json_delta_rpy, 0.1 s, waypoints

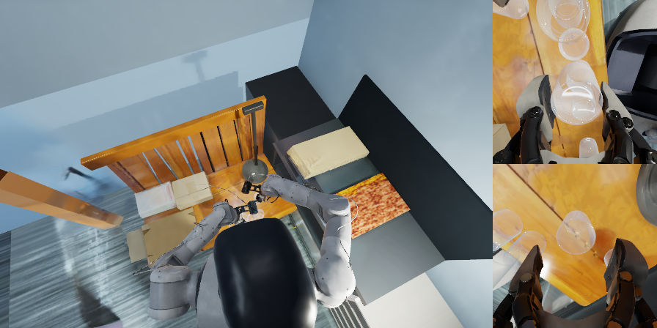R 433 -67 104, 10 25 -96, 93 -36 0, 75. L 300 24 136, 10 -40 -91, -97 -23 0, 51. Camera 57 11 1359, 42 -1 -91, -4 -100 -1

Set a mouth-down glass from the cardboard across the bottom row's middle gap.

{"right": {"position": {"x": 1.5, "y": -0.8, "z": -4.7}, "rotation": {"roll": 0.0, "pitch": 0.0, "yaw": 0.7}}, "left": {"position": {"x": 1.2, "y": -8.2, "z": -2.2}, "rotation": {"roll": -0.2, "pitch": 0.1, "yaw": -1.6}, "grip": 0.08}}
